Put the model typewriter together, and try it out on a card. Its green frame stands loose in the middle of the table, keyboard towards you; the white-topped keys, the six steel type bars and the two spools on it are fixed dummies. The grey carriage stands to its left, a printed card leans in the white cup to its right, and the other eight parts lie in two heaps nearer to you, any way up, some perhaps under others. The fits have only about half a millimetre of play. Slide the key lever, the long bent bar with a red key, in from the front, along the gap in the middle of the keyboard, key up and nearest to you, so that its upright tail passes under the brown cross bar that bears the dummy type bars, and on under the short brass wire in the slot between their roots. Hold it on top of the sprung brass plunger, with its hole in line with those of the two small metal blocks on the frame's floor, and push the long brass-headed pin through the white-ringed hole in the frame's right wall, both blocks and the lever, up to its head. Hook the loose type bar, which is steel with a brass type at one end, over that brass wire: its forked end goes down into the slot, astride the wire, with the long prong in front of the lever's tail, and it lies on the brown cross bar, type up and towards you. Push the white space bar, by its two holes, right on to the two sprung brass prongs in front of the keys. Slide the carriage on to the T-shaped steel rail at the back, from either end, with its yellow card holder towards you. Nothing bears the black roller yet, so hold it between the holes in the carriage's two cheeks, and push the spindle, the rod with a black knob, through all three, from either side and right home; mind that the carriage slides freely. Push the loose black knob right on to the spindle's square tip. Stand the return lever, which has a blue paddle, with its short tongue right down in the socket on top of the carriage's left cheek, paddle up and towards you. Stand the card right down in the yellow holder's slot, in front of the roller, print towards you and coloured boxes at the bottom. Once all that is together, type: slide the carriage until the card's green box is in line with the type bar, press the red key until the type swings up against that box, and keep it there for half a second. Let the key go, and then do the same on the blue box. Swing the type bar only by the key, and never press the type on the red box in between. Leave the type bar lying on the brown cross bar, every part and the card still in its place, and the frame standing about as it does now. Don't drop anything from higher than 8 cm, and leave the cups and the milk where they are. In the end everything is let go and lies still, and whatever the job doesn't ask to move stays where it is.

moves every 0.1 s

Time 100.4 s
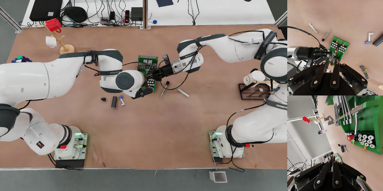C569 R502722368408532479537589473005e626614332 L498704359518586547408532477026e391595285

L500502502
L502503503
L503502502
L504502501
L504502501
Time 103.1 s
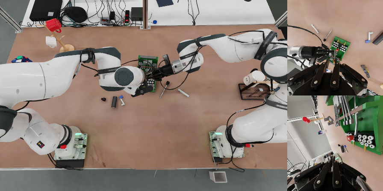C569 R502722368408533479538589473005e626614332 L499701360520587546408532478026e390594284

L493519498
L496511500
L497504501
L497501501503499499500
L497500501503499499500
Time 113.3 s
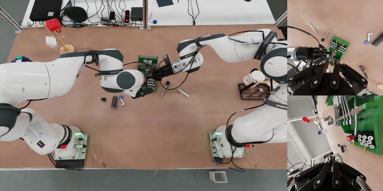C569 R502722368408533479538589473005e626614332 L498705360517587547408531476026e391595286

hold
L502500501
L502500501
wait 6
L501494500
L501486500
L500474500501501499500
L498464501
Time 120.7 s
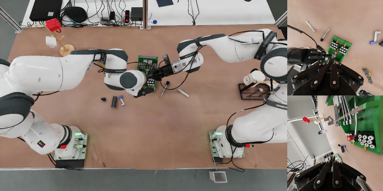C569 R502722368408532479537589473005e626614332 L501713364518586547408532477006e396598293

L499500500500500501494
L499499500500500501494
hold
hold
hold
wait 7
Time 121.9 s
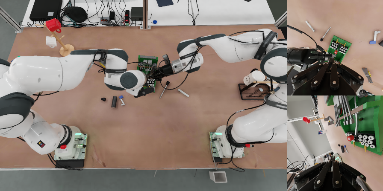C569 R502722368408532479537589473005e626614332 L501713364518586547408532477007e396598293

R500501500500499499515
R500501500500499499515
R500501500500499499515
R500500500499500499505
hold
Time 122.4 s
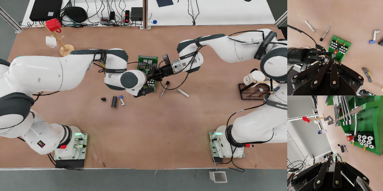C569 R502722368408533478538589474020e626614332 L500713364517586547408531477007e396598293

hold
hold
hold
hold
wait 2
R501499501
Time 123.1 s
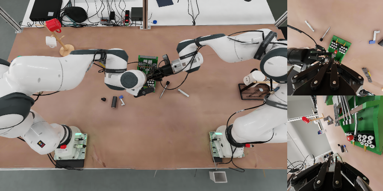C569 R502722368408533478538588473020e626614332 L500713364517586547408531477007e396598293

R503498501
R510496503
R517494505
R531493506503500498500 L500501500500499499494
R543491506506499496500 L500501501499498498494
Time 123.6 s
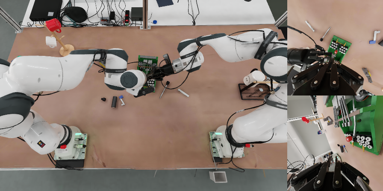C569 R504722369408534478539588474020e627614331 L501713364518586547408531477006e396598293

R558499500514495489511 L500503507498489494494
R569508492521492482511 L501504512496480490494
R578519483529487474510 L503507522494465483494
R584528478535483469500 L506510531492454477494
R587534476538479465500 L509513540491444473494
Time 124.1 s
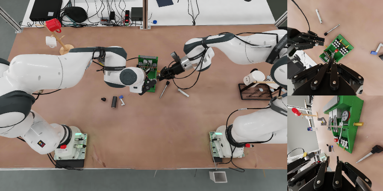C569 R523727369420555477557582498030e628606321 L499713368517586547424543450006e396598294

R589536476538475464500 L511517545491440471494
R589537477536472463500 L514520548491437470494
R589537478533470463500 L515521548491437469494
R589537479528469463500 L516520547492436469494
R588536480523468463500 L515519547493436469494
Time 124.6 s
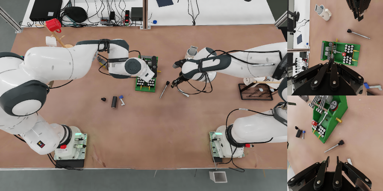C569 R554744362467594489575534557030e624598304 L501716385514586549513547413006e403603303

R578530482518472467500 L515518547494436469494
R570526485514475471500 L515518546494436469494
R552517489510483480500 L515519545494436468494
R536509492507489487500 L514520545495437468494
R522502495504495494500 L513524540496444472494
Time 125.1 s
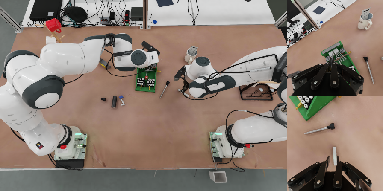C569 R572753358498600498562503578030e624598303 L503720400511586551587517453006e410609310

R515499497503498497500 L512528536497452477494
R512498497 L511530526498466485494
R511498497 L510531518499478491494
R511498497 L509525511500488496494
R511498497 L508519507501493498494
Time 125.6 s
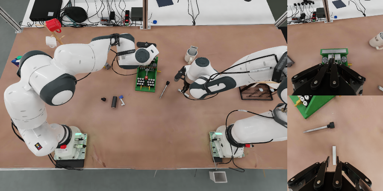C569 R573753358499600498561502579030e624598303 L504727407508586551599499487006e416615314

R510497497 L508512505501497500494
R508497498 L507508505
R505497498 L506507504
R502498499 L505507504
L505508504
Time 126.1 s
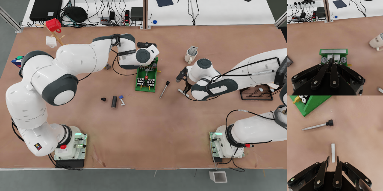C569 R576752357500600500561500579030e624597300 L505728408507586551599498489006e417616314

L505508503
R498501501 L504507503
R498502501 L502504502
R498502501
R498502501 L498498501
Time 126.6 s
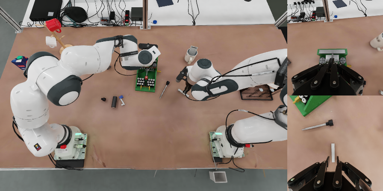C569 R576752357500600501561499579030e624597300 L507731409507585552599499489006e419618315

R498502500 L497497500
R498502500 L498498499
R498502500 L498498498
R498502500 L498498498
R498502500 L498498498
R498502500 L498498498
R498502500 L498498498
R498502500 L498498498
R498502500 L498498498
R498501501 L498499498
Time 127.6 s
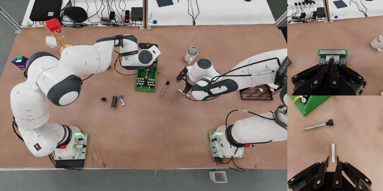C569 R576752357500600500561500579030e624597300 L506730409506585552599499489006e419618315

R498501501 L498499498
R498500501 L498500498
L498500498
L499501498
hold
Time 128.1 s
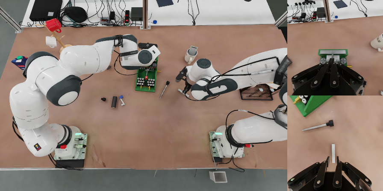C569 R575753357500600500561500579030e624597301 L506730409506585552599499490006e419618314

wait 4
L500501500
L500502500
L500504500
L500505499
L500506499
L501506500
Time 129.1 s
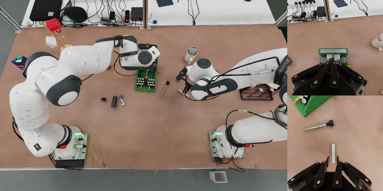C569 R575753357500600500561500579030e624597301 L505731408506586551599500490006e419618314

L502505500
L502504501
L502504501
L502504501
L502504501
L502504501
L502504501
L502504501
L501504502
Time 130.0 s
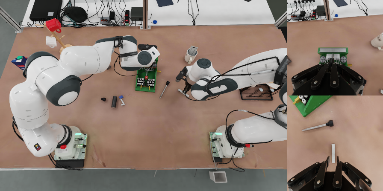C569 R575753357500600500562500579030e624597301 L506732407506586551599499490006e419618314

L501502503
L501501504
L501499504
L501498504
L501498504
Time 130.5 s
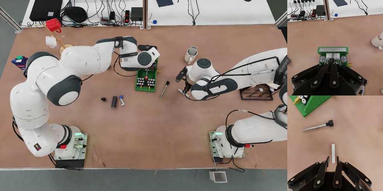C569 R575753357500600500562500579030e624597301 L506733407507586551599499489006e419618315

L501498504
L501498503
L501499502
hold
hold
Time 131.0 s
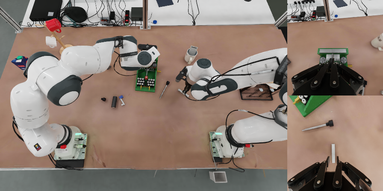C569 R575753357500600500562500579030e624597301 L506732408506585552599499489006e419618315

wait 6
L500500500
L500501500
L500502500
L500504499
L500505499
L500506499
L500506499
L500506500
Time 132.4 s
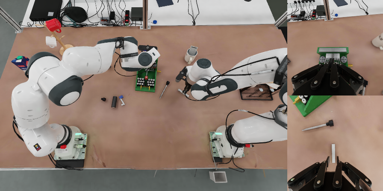C569 R575753357500600500562500579030e624597301 L506734408506585552599500490006e420619315

L500505500
L500505500
L500506499
L500507499
L500507499
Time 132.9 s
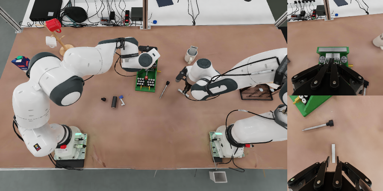C569 R575753357500600500562500579030e624597301 L506735407505585552599500490006e420620315

L500508498
L500507498
L500507498
L500507498
L500507498
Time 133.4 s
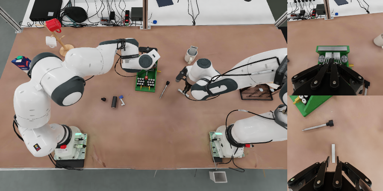C569 R576752357500600500561500579030e624597300 L506737407505585552600500490007e421620315

L500507498
L500507498
L500506498
L500505499
L500504499
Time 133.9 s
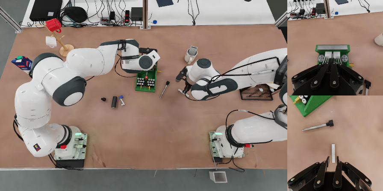C569 R576752357500600500561500579030e624597300 L506739407505585552600500490007e422621315

L500502499
hold
hold
hold
hold
hold
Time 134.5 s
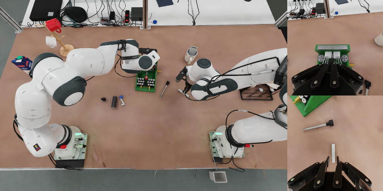C569 R576752357500600500561500579030e624597300 L506739407505585552599500490006e422621315

hold
hold
hold
hold
L500500499500500499514
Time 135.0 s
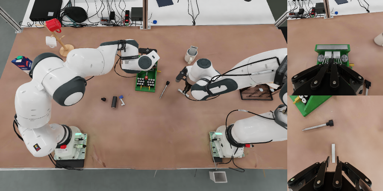C569 R576752357500600500561500579030e624597300 L506739407506585552599499490006e422621315

L500500499500500499509
L499499499500500499509
L499498497500500500505
L499491493500500500505
L498485490499500500505
L498477485499500500505
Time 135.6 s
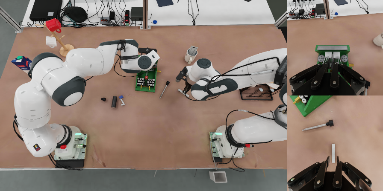C569 R576752357500600500561500579030e624597300 L506737407507585553599498490015e421620315

L497472479
L494476477
L490479479
L488485483498498502500
L488490487498498502500
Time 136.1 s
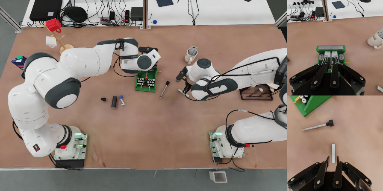C569 R576752357500600500561500579030e624597300 L508731403509584553599497488016e419616312

L489494489498498502500
L490496490498498502500
L491496491498498502500
L491496491498498502500
L492495492498498502500
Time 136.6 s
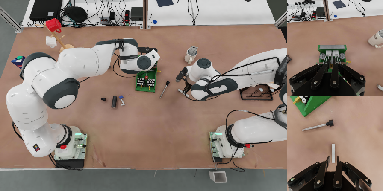C569 R576752357500600500561500579030e624597300 L506731402507585553599498489016e418615311

L494496493
L497498496
L498500498
L500502501
L500503502
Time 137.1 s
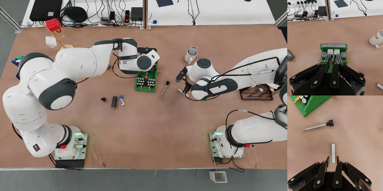C569 R576752357500600500561500579030e624597300 L505729400506585552600499491016e417614310

L501502502
L502502502
L502502502
L502502502
L503501502
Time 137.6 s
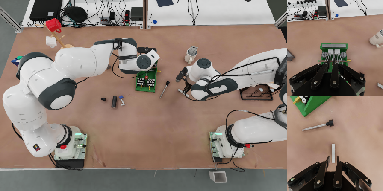C569 R576752357500600500561500579030e624597300 L504729400506585552600499490016e417614310

L503501501
L503501501
L503501502
L502501502
L502501502
L502501502
L502501502
L502501502
L502501502
hold
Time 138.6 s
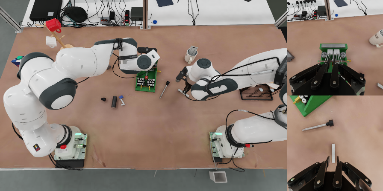C569 R576752357500600500561500579030e624597300 L505730401506585552600499490016e417614310

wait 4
R500503501
R499507501
R498515501
R497523501
R496529501
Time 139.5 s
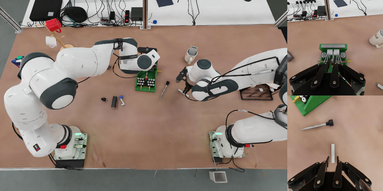C569 R576753358501600501560498580030e624597301 L505730401506585552599499490016e417614311

R494535500
R493534500498502501500
R493530500497503501500
R493524502498502500500
R493519504
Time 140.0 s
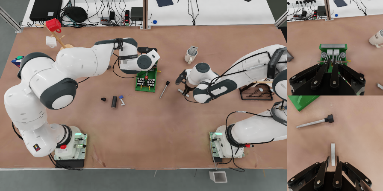C569 R576760356500600501561499579030e623600308 L505730401506585552599499490016e417614311

R492515505
R493513505
R493512505
R494512505
R494512505
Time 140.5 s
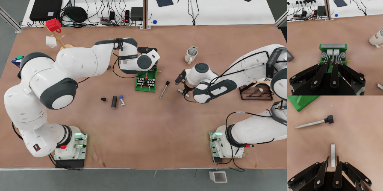C569 R576760357500600501561499579030e623601310 L505730401506585552599499490016e417614311

R495512503
R496511500
R497509498
R499505498
hold
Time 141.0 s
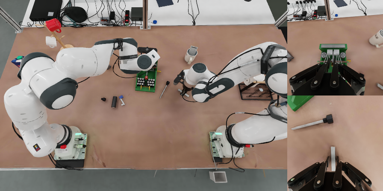C569 R574764358500600500562500578030e622603314 L505730401506585552599499490016e417614311

R501497500
R501496500
R502496500
R502496500
R502496500
R502496500
R502496500
R502496500
R502497500
R502497499
R502498498
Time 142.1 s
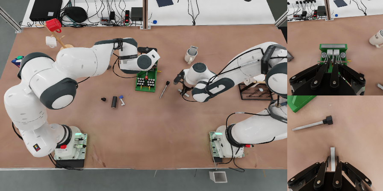C569 R574764358500600500562500579030e622603314 L505730401506585552599499490016e417614311

R502499497
R502500496
R502500496
R501500497
hold
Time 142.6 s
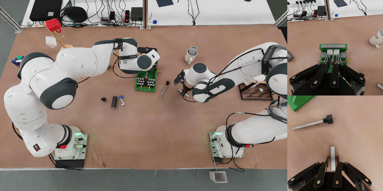C569 R575763358500600500562500579030e622603314 L505730401506585552599499490016e417614311

hold
hold
hold
R500500500499501500470 L492498500499502500510
R500500500499501500470 L485497501499503501510
R500500500499501500471 L465495503496507502508
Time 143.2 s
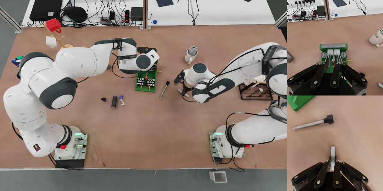C569 R574763357500600500562500579015e622603313 L504730401507586551599499488025e417614311

R501500501499501500485 L447493505494510503500
R501500501499501500486 L428495506493514504500
R500500501500501501486 L416497506492516504500
R500496501 L412504502491517504500
R500492501 L412509500491518504500
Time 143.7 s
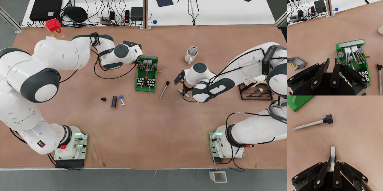C569 R574763357500600500563500578015e622602312 L477731407510590541595503469025e402607313

R498481501500499500490 L414513498491519504500
R498472500 L417515498491519504500
R486464501501494500490 L419517499492519503500
R475460502502491500490 L421519501492519502500
R454463502502487499490 L426523502493518502500
